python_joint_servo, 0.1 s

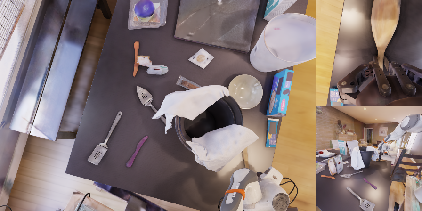R joints -43 47 7 -95 7 144 -77, 569 -391 17, 14 10 -98, -56 83 1, 22. Camera 519 72 1431, 10 5 -99, 47 -88 0
arm.servo_j([-0.757, 0.816, 0.127, -1.657, 0.122, 2.517, -1.347])
arm.gripper.move(0.022)

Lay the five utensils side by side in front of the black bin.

arm.servo_j([-0.764, 0.739, 0.135, -1.729, 0.126, 2.515, -1.345])
arm.gripper.move(0.000)
